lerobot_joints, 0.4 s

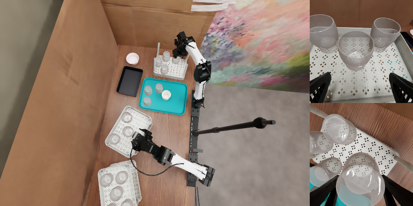R joints -63 112 105 -73 -7 3, 206 -619 180, 18 -14 -97, -90 -43 -11, 60. L joints -19 88 86 -32 9 0, 431 80 324, 72 -41 -56, -44 -89 9, 90. Camera 314 125 1310, 3 -27 -96, -99 -11 0
{"right_j1.pos": -63.3, "right_j2.pos": 111.9, "right_j3.pos": 104.7, "right_j4.pos": -72.7, "right_j5.pos": -6.6, "right_j6.pos": 3.2, "right_grip.pos": 67, "left_j1.pos": -18.5, "left_j2.pos": 88.5, "left_j3.pos": 86.3, "left_j4.pos": -32.0, "left_j5.pos": 8.8, "left_j6.pos": 0.0, "left_grip.pos": 100}

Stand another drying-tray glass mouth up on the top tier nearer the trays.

{"right_j1.pos": -60.4, "right_j2.pos": 98.8, "right_j3.pos": 96.9, "right_j4.pos": -71.1, "right_j5.pos": -14.8, "right_j6.pos": 8.8, "right_grip.pos": 46, "left_j1.pos": -18.0, "left_j2.pos": 84.3, "left_j3.pos": 86.0, "left_j4.pos": -37.0, "left_j5.pos": 15.0, "left_j6.pos": -7.7, "left_grip.pos": 100}
